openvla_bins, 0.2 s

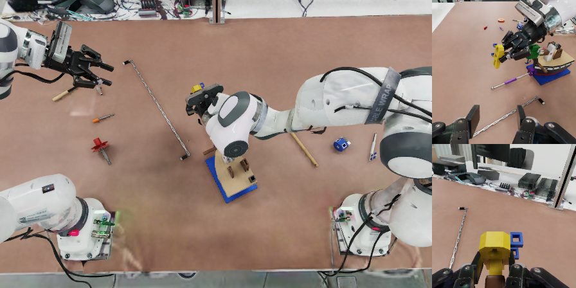R -67 -184 952, -35 -57 74, 89 -44 9, 33. L -344 -218 822, 78 20 60, 3 94 -35, 48. Camera 1042, -1 -34 -94

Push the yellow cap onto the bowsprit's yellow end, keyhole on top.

128 128 128 128 128 128 1 128 128 128 128 128 128 144
